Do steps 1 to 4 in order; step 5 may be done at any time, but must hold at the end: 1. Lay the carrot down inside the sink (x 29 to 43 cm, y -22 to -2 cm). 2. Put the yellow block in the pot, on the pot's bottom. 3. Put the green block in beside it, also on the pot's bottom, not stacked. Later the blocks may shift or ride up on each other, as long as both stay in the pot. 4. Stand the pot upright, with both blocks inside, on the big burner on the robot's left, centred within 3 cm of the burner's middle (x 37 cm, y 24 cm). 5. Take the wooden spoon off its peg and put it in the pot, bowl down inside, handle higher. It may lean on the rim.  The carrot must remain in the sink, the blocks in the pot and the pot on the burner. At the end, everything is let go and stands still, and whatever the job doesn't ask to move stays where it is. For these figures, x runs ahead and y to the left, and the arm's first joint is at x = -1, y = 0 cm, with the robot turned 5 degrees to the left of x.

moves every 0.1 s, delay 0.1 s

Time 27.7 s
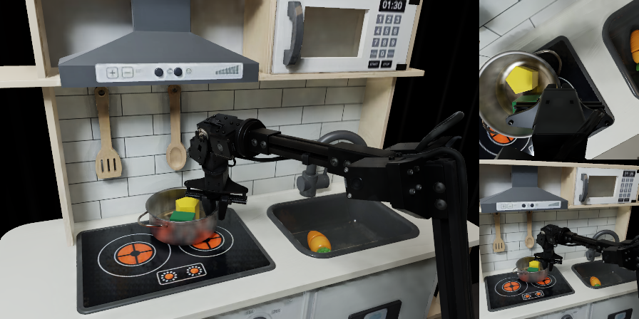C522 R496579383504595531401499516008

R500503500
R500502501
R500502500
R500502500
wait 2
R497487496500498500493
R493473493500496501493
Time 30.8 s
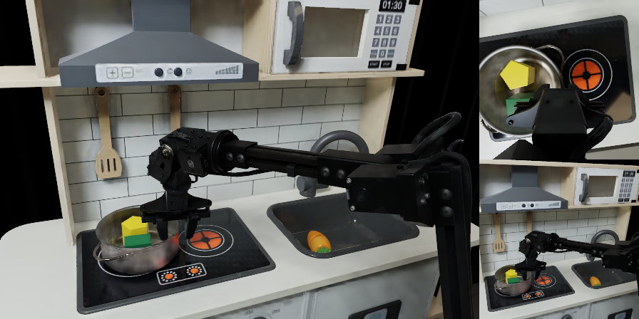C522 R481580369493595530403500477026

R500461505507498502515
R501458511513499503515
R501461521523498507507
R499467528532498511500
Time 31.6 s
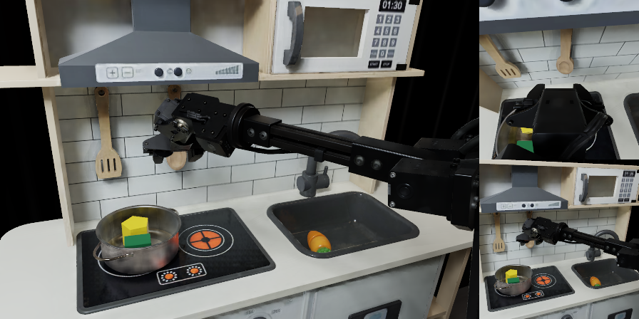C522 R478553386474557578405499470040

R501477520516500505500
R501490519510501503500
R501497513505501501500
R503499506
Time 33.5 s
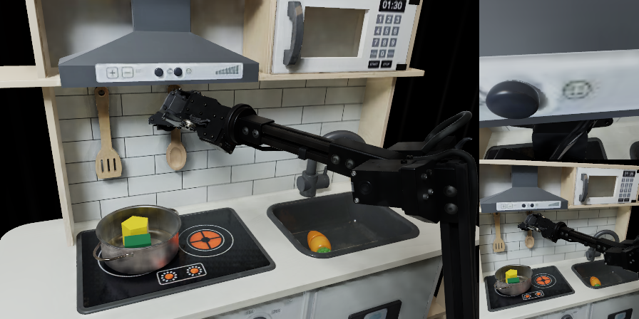C522 R476546402470535589405499468040

R499503501500500500460
R500501500499500500476
R499501500499500500485
R500501499500500500485
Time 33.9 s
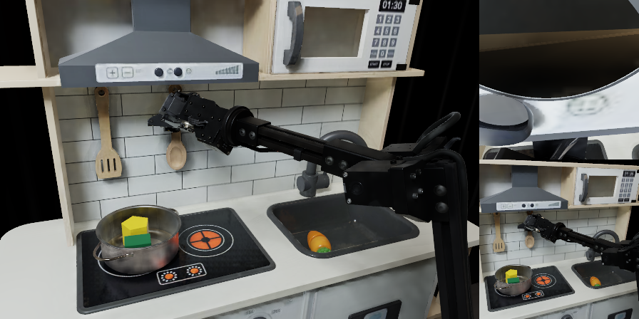C522 R476547403470536589405499468017

R500501500500500500485
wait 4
R502495491
R504491481
R500493473500495499490
R496496470499491498490
R483501461498480496490
R470506452498470493490
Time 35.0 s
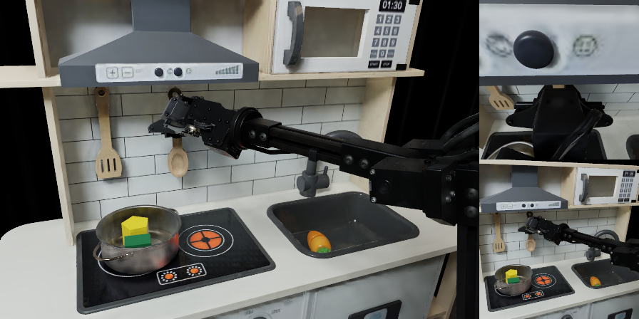C522 R476549395465539585408502460017

R465502450499465493490
R465500453498463493490
R471502463496465493490
R476507472495467491490
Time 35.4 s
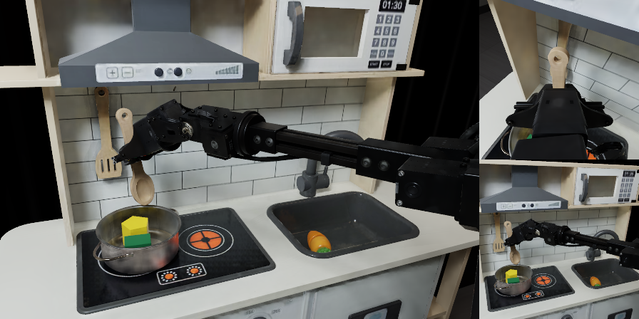C522 R462552376432549555441510420017

R480505479495472492490
R482506482496476492490
R486507486497483494490
R489505489498488497490
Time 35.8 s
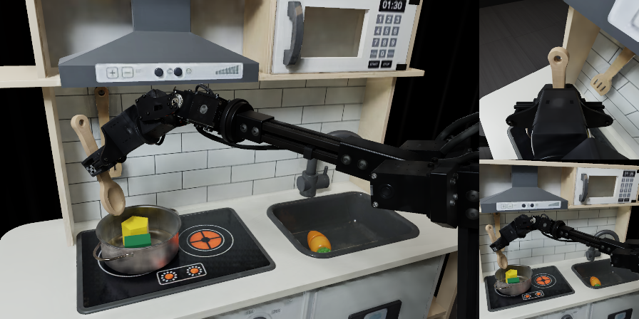C522 R453552365422558523479510403017

R494502493499494498490
R498501497
R500500498
R499500498
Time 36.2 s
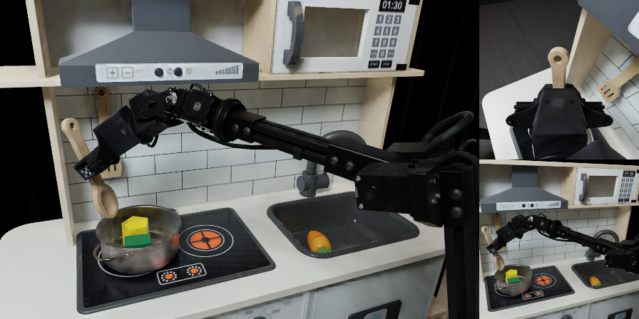C522 R451552364421559518486510402017

R499501497
R500501497
hold
hold
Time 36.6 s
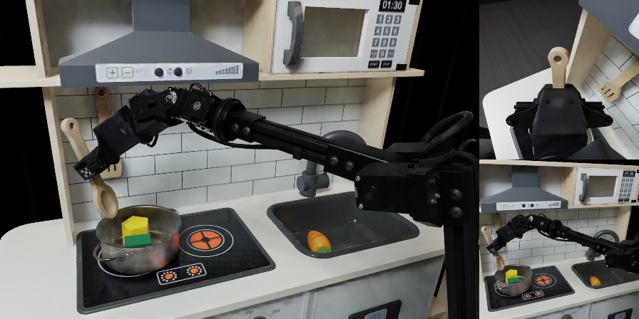C522 R451552364421559517486510401017

hold
hold
R501510500498496499490
R503519501497492498490
R503528501496490497490
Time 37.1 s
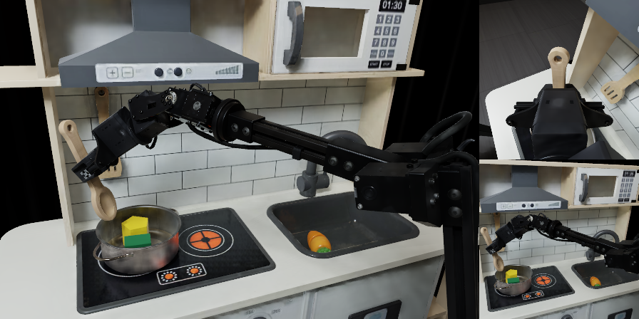C522 R451553363421559513491509401017

R505533503495489496490
R503527504497491494490
R502519505499494493490
R499514500499495494490
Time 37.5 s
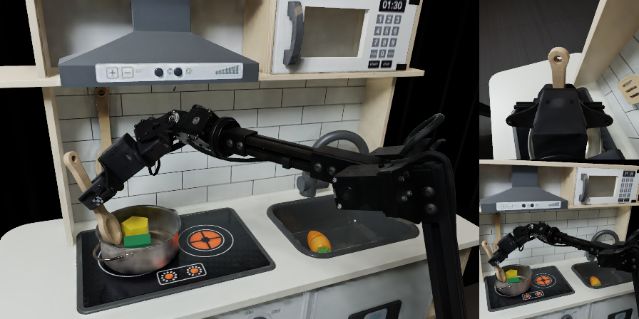C522 R452564362424565498506504400017

R495509495500496494490
R496509496500497493490
R497508498500498494490
R498506499500499496519
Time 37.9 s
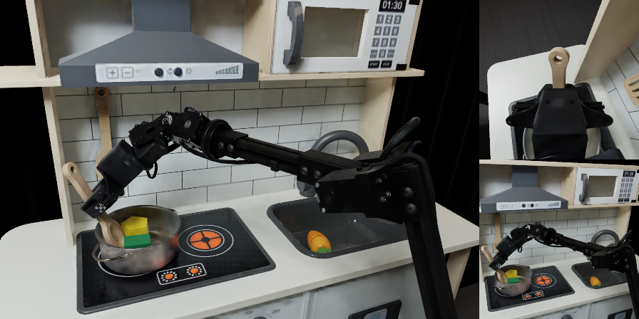C522 R452567363430571494511503401017

R498504499500499499519
R499502499500500500514
hold
hold
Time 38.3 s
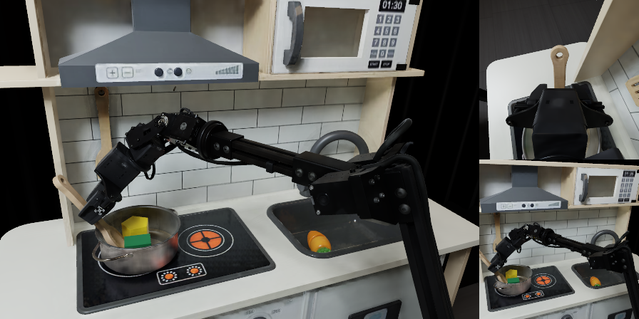C522 R451568363431572494511503401034

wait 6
R509491503
R518483506501501500500
R527477498501501501518
R534472489500500502518
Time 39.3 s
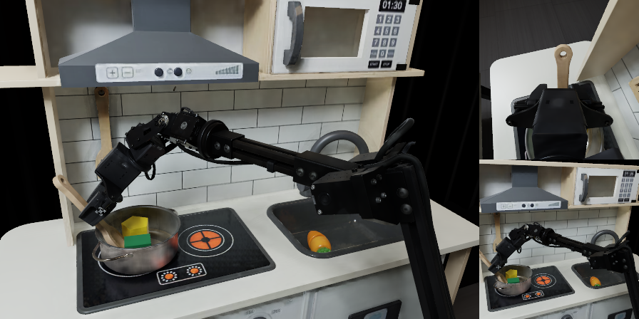C522 R453568362432573492512501401038

R535472486501500502509
R533476484
R525482487
R519486491
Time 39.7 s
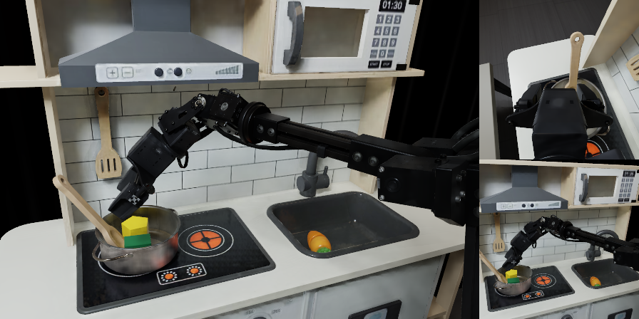C522 R465560357433574493512502401051

R511491496
R506495499
R503497500
R503497500
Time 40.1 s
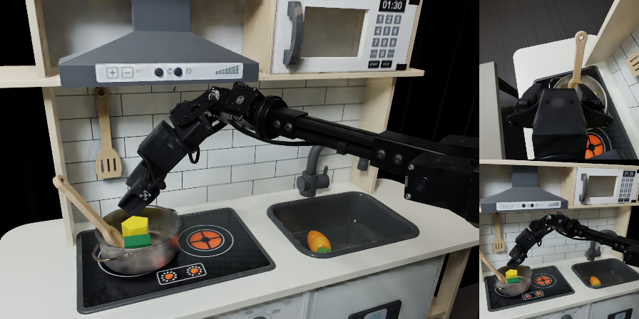C522 R468558355432573494512503401051

R503497500
R503497500
R502498500
R502499501
hold
